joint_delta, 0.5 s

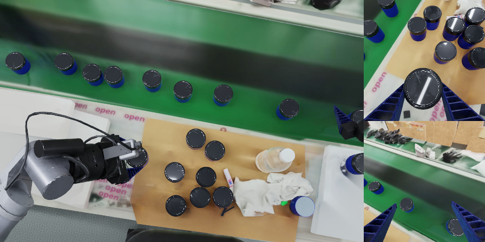R joints -7 -40 -34 -103 -71 75 -124, 444 -416 236, 76 32 -56, 38 -93 -1, 103. L joints 0 46 -13 -130 62 68 125, 272 120 111, 22 -60 -77, -94 -34 0, 59. Camera 192 -9 1023, 21 2 -98, 9 -100 0

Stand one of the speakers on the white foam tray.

L708531658460537409503485
